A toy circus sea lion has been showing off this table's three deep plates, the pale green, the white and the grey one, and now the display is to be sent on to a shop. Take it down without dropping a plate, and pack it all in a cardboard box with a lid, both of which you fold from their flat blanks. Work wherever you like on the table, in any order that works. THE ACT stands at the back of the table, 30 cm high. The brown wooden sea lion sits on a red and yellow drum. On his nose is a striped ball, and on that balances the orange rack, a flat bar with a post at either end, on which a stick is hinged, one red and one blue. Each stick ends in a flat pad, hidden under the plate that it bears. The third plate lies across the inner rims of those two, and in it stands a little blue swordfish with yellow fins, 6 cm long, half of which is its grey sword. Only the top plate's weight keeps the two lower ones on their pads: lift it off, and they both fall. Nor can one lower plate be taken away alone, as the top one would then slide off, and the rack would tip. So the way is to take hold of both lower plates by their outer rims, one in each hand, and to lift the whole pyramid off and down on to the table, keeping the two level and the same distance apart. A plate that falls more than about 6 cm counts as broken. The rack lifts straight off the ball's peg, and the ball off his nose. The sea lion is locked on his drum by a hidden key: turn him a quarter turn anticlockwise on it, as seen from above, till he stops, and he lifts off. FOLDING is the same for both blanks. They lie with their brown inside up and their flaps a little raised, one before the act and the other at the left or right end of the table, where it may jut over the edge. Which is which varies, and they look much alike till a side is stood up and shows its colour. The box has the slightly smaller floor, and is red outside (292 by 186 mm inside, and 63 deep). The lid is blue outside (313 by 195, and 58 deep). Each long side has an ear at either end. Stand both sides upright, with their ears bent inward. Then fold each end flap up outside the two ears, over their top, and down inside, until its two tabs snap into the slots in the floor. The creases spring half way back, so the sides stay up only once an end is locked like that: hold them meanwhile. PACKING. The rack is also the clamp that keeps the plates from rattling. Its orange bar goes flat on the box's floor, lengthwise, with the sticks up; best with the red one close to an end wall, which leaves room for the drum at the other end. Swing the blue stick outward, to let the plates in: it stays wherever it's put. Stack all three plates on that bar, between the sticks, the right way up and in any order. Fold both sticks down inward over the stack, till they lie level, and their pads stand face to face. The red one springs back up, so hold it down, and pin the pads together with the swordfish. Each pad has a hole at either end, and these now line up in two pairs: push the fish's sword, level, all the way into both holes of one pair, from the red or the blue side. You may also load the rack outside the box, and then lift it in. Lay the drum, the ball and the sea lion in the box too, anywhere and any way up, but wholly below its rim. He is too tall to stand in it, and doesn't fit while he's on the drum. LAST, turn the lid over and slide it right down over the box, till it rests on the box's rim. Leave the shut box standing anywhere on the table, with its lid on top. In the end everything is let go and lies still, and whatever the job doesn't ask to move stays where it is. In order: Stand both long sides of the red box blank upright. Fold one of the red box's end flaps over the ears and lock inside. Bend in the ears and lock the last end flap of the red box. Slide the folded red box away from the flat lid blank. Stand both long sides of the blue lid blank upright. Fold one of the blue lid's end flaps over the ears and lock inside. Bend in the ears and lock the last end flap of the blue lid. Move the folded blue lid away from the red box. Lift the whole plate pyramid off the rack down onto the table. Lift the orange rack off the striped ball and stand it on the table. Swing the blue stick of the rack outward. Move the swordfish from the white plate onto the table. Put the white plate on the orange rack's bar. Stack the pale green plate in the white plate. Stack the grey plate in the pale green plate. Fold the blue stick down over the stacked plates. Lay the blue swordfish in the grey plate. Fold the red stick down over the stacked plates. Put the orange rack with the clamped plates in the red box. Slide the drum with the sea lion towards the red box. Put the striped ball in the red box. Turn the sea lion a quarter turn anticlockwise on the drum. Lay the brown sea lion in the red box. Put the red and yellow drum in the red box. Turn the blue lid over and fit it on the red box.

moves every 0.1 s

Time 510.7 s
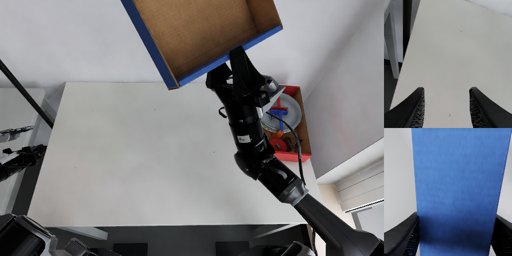C562 R512565324464418544457557570065 L385671323513567573595470510044

R528452513513512507500 L488498502501496503500
R531456513513513506500 L488498503501496503500
R530459511512513505500 L488497503501496503500
R518476509511531494500 L488497502501496503500
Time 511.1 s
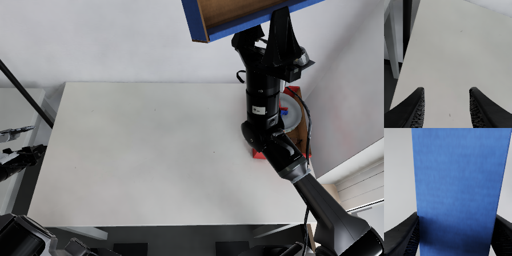C562 R524548326480407530464536586065 L385671323513567573595470510044

R505491509509548485500 L488497502501496503500
R496502510508562478500 L488497503502496504500
R493506512507567476500 L488497503502496504500
R492507512506568476500 L488498502501496503500
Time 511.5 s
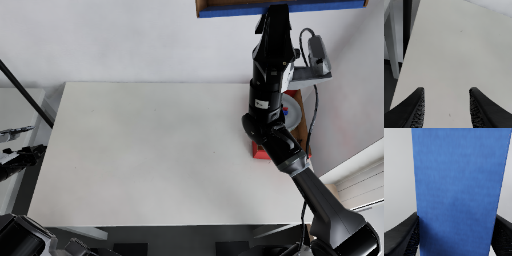C562 R526546326482405527531521593065 L385671323513567573595470510044

R492506512506569476500 L488498502501496503500
R492505512506569476500 L488497503501496503500
R492505512506569475500 L488497503501496503500
R491506513506569475500 L488497503501496503500
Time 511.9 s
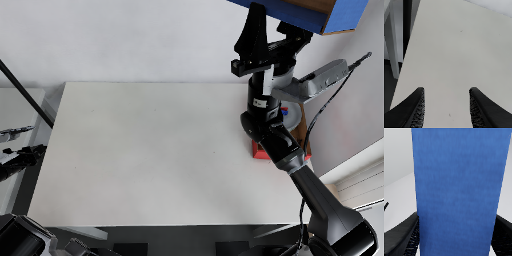C562 R526546326482405526589496545065 L385671323513567573595470510044

R492506514506569475500 L488497503502496504500
R492506514506569476500 L488497503502496504500
R492506515505569476500 L490498502501496503500
R493506515505569476500 L491498502501497503500
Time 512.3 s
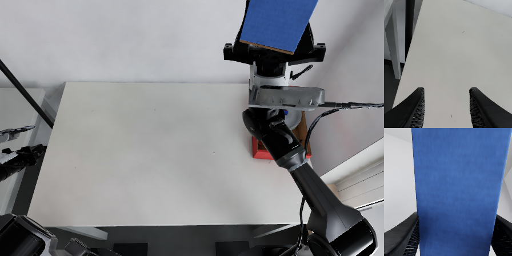C562 R526546325481405525591474468065 L384671323512567573595470511044

R493506516505569477500 L491498502501497502500
R508511516496550483500 L491498502501497502500
R522516515487532489500 L491497502501497503500
R533520514480518495500 L491498502501497502500
